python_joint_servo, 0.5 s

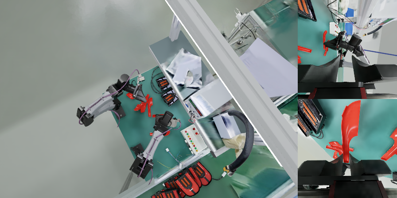R joints 31 84 55 -35 -9 66, 250 -12 94, 28 36 -89, -48 -75 -45, 21. L joints 14 39 29 -10 62 -68, 213 113 251, 64 -75 -15, 4 -17 99, 42. Camera 124 -100 1252, 11 20 -97, 88 -48 0
right.servo_j([0.537, 1.475, 0.959, -0.608, -0.166, 1.155])
right.gripper.move(0.021)
left.servo_j([0.248, 0.679, 0.514, -0.178, 1.086, -1.190])
left.gripper.move(0.042)

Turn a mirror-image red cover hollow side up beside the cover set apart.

right.servo_j([0.570, 1.687, 0.981, -0.546, 0.282, 1.067])
right.gripper.move(0.000)
left.servo_j([0.248, 0.685, 0.534, -0.187, 1.082, -1.160])
